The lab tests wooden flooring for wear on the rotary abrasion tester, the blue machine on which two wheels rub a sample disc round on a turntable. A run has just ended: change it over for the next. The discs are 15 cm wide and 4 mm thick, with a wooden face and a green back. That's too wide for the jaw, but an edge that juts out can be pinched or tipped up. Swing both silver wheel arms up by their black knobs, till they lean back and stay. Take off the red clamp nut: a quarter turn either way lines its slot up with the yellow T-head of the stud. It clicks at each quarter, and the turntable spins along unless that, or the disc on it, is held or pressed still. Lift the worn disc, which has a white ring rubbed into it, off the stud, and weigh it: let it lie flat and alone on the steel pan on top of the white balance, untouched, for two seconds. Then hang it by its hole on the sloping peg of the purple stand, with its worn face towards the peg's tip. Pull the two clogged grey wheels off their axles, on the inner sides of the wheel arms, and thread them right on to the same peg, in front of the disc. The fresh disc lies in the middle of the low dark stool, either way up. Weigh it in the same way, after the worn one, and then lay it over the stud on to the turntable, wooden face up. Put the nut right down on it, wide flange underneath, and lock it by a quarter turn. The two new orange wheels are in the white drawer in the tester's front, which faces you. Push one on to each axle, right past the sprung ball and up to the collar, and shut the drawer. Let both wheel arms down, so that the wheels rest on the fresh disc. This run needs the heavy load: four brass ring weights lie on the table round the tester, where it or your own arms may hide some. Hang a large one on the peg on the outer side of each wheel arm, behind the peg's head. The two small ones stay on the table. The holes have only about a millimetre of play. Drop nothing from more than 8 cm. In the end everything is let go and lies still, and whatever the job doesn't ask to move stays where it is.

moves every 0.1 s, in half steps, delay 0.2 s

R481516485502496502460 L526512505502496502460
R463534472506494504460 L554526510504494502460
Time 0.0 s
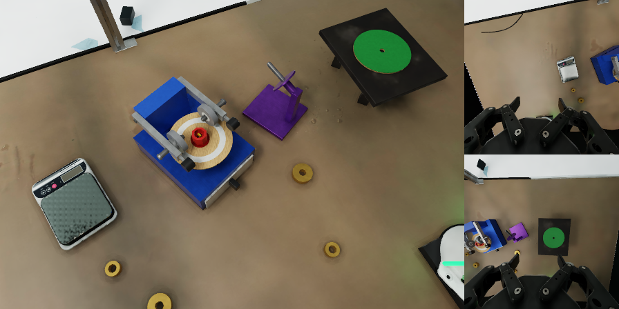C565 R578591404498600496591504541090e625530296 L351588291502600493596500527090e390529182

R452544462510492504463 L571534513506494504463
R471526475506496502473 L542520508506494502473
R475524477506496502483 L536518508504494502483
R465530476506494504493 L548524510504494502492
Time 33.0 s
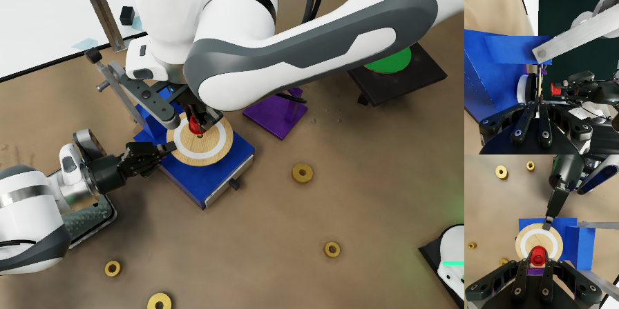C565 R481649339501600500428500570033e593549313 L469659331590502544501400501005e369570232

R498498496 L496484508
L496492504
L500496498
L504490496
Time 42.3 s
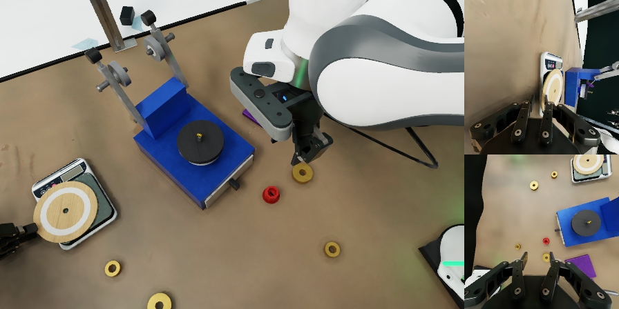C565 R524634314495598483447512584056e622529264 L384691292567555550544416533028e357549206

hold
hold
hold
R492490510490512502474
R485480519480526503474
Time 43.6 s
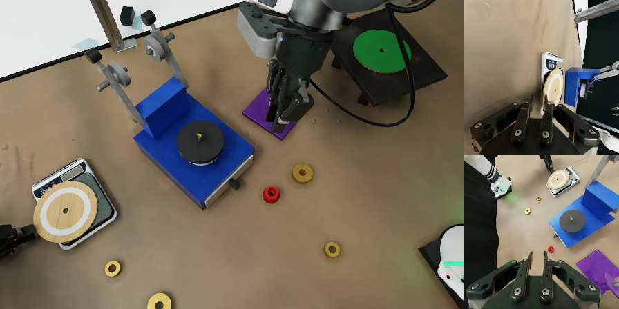C565 R517625324478588459481537591030e620528278 L384691291567555550544416533028e357549205

R483474523476528503500
R481474523476528503500
R483474525478528505500
R481476525478528505500
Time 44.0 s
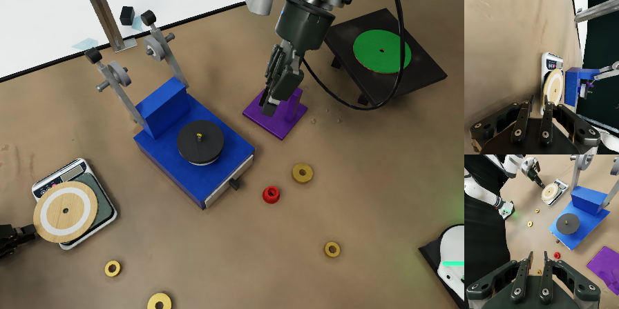C565 R513620329465580451500553585030e619529284 L384691291567555550544416533028e357549205

R481476523476528503500
R481476525476528503500
R481474527476528505500
R483474525478528505500
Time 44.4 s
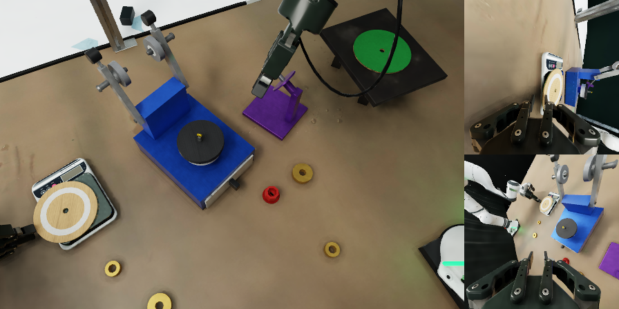C565 R509615335452570447516566573030e620529287 L384691291567555550544416533028e357549205

R483476523478528503500
R481476525478530503500
R481476527478530505500
R483476525478528505500
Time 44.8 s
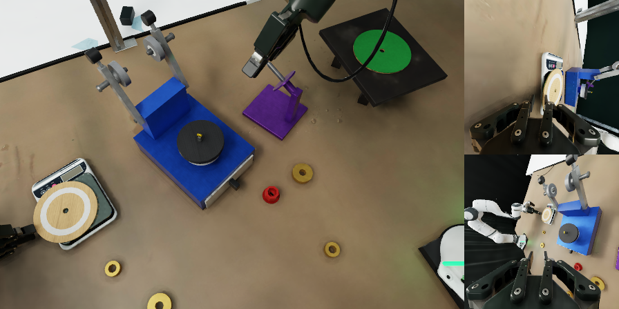C565 R506609340438559448528578556030e620529289 L384691291567555550544416533028e357549205

R485476523476528503500
R483476525478530503500
R483476525478530503500
R483476523478528503500
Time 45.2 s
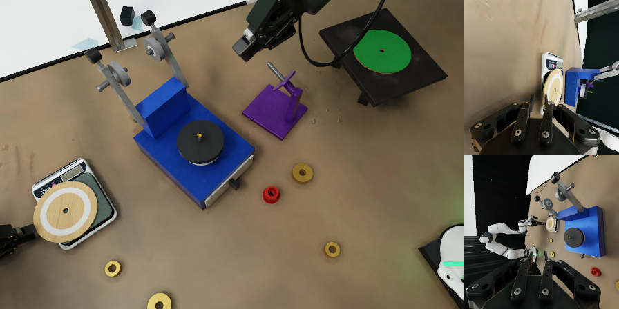C565 R502604346426548454536587534030e621529289 L384691291567555550544416533028e357549205

R489486514488516503500
R498496504
hold
hold
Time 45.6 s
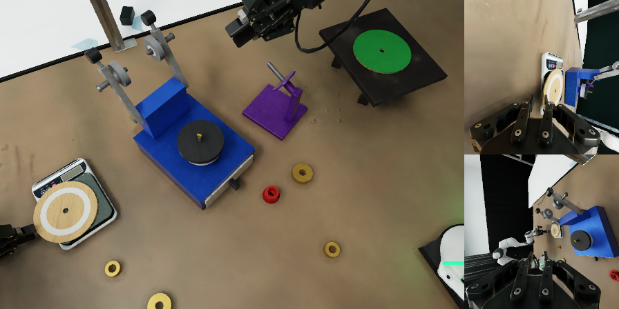C565 R499600350418542461538591518030e621529287 L384691291567555550544416533028e357549205

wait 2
L512500507
L523500515
L529500519
L527498519
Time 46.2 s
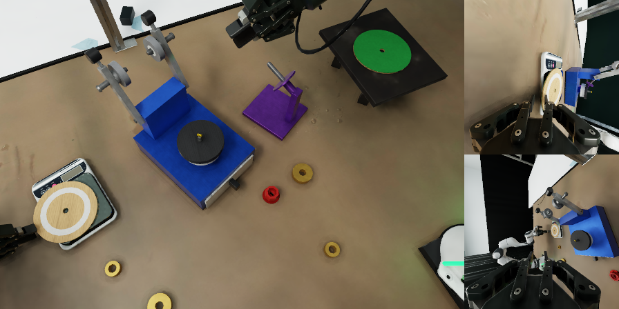C565 R499600350418542462538591518030e621529286 L385691292567555550544416533028e357549206

L510488508502498498473
L496478500504498494473
L494460496509500488475
L500448496511500486485
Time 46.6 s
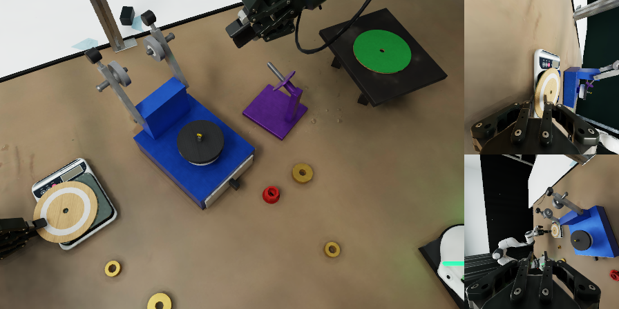C565 R499600350418542461538591518030e621529286 L389690295567554551543416532020e358549207

L506444500511500486488
L514440505511500484490
L508464504506500490493
L500492500500500498495
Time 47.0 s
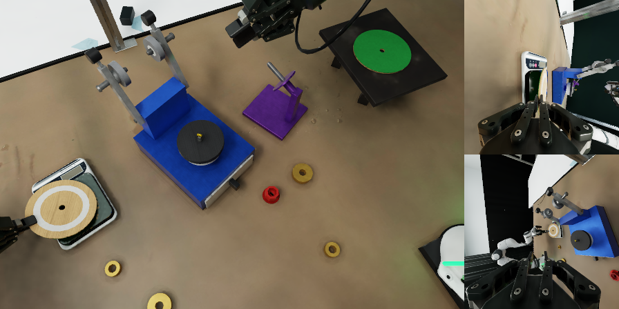C565 R499600350418542461538591518030e621529286 L390679296573542554534409525006e358546203

L502500498500500500495
L502500500500500500495
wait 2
L500462500
L500424498
L535412514502502494495
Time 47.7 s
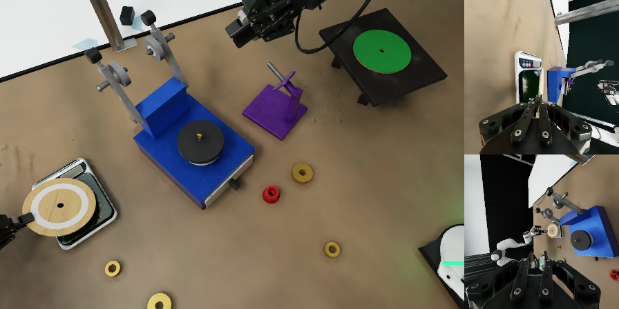C565 R499600350418542461538591518030e621529287 L390675296574539555531408524005e360544201

L571434527504506490495
L576464538504506490495
L556470535504504492495
L549466528504502492495
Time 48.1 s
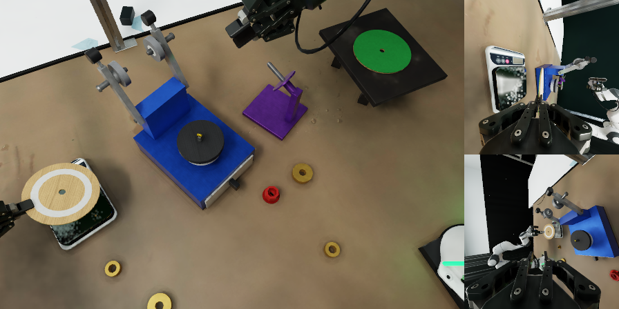C565 R499600350418542461538591518030e621529287 L400660300577534554528406520005e368538197

L535478518502502494495
L537478520502502496495
L545472524504502494495
L561466531504504492495
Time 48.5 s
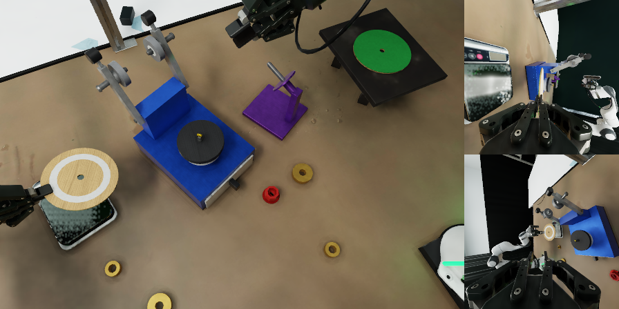C565 R499600350418542461538591518030e621529287 L409655305580530553524404517005e371538199

L539480522
L533480522502502496495
L543472524504502492495
L561466531504504492495
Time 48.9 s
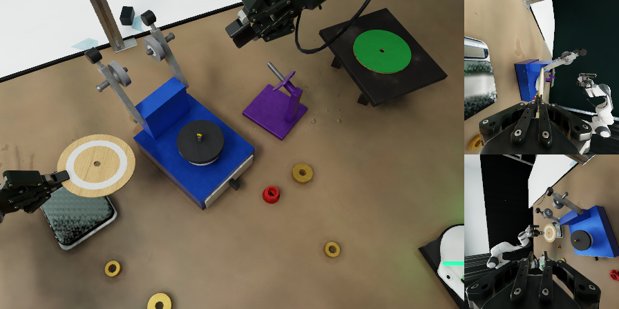C565 R499600350418542461538591518030e621529287 L419649310582525552521403515005e373538200

L539480522
L533480522502502496495
L543472524504502492495
L559466533506504490495
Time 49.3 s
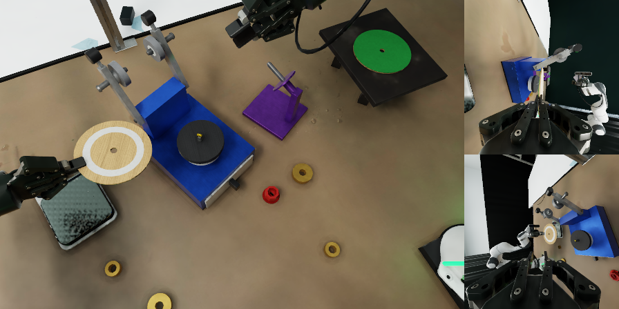C565 R499600350418542461538591518030e621529287 L429644315584521550517402512005e375539202

L541480522502502496495
L535480522502502496495
L543472524504504494495
L559466533504504492495
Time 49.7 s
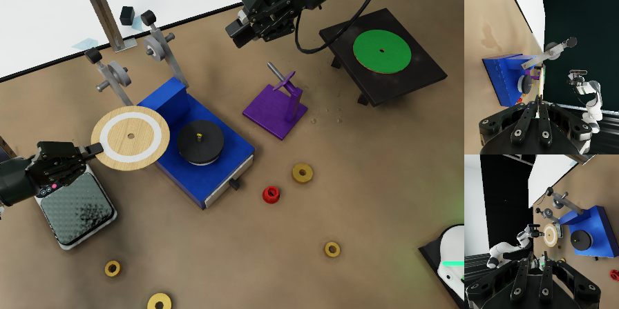C565 R499600350418542461538591518030e621529287 L438638320586515549513401508005e375540205

L539480524
L535480522502502494495
L543472524504504492495
L555468531504504492495
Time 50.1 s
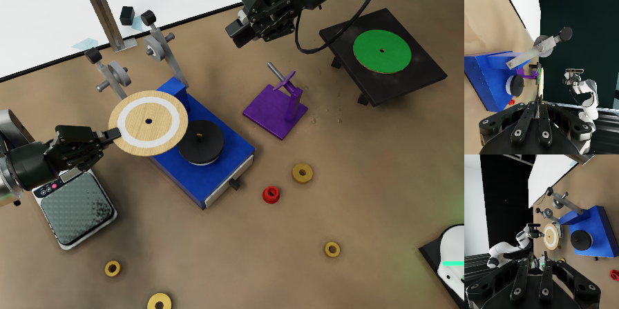C565 R499600350418542461538591518030e621529287 L448633325588510547509401506005e376542208

L539480522
L529482517502502496495
L525484515502502494495
L527484517502502494495
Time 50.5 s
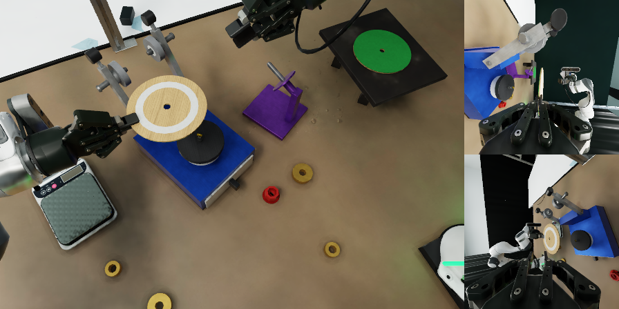C565 R499600350418542461538591518030e621529287 L457627329589506545505400503005e377544212

L523488513
L518488511502500498495
L514492509
L512494507
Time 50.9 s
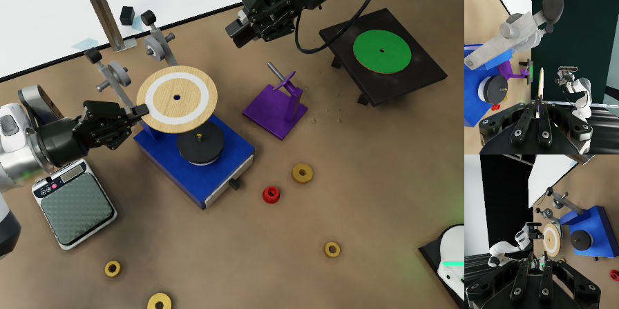C565 R499600350418542461538591518030e621529287 L462624332590502544502400502005e377546214

L512494509502502498495
L514492507
L512494507
L506496504
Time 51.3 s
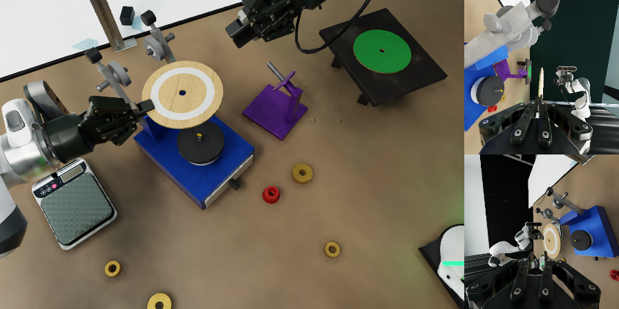C565 R499600350418542461538591518030e621529287 L465623333590501544500400501005e378546215

L504498502
hold
hold
hold
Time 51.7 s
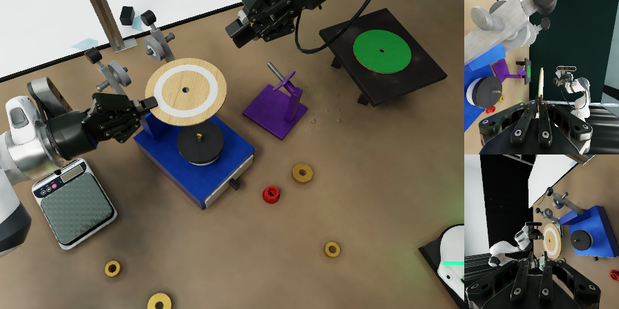C565 R499600350418542461538591518030e621529288 L466622334590500543500400500005e378547216

R500530502493500514500
R500558502485500529500
R502552504489500524500
R502544508491500524500
R494536500491500528500
R498544498489500522500
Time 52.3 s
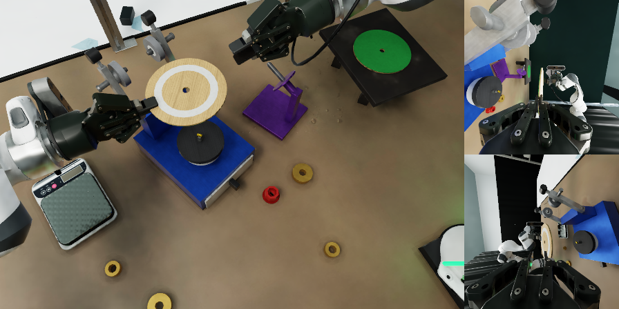C565 R500610351413526458523597510030e620531298 L466622334590500543500400500005e378547216

R504550508489500522500
R498526506493500522500
R498542498491502522500
R488532497495502512500
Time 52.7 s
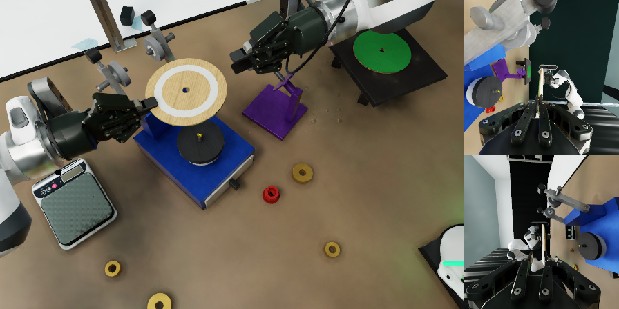C565 R499617351410507456507600503030e619536310 L466622334590500543500400500005e378547216

R478502495
R476486491
R482500489
R490506496
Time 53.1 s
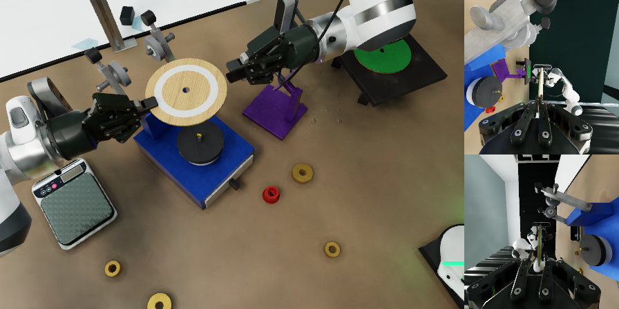C565 R496622350410499456499600500030e618540318 L466622334590500543500400500005e378547216

R488504495
R484502493
R490502498
R490502498
